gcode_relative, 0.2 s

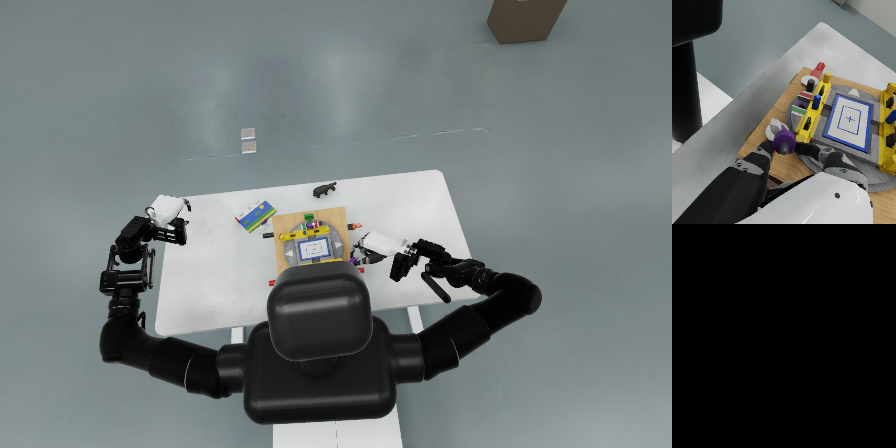R 318 -110 151, -24 78 -57, 79 50 35, 16, tips -3 145 196, -3 166 211, -20 118 166, -41 123 160, -62 131 156. L 512 416 175, 27 -25 -93, 93 -20 32, 31, tips 13 118 202, 14 169 216, 27 115 170, 49 119 164, 70 124 158. Camera -108 -35 1151, 49 -3 -87, -8 -100 -1

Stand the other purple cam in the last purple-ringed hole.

T1 G91 G1 X10.4 Y9.3 Z12.0 A5.8 B4.5 C-3.0 S0.0
T2 G91 G1 X0.0 Y0.0 Z0.0 A0.0 B0.0 C0.0 S30.1
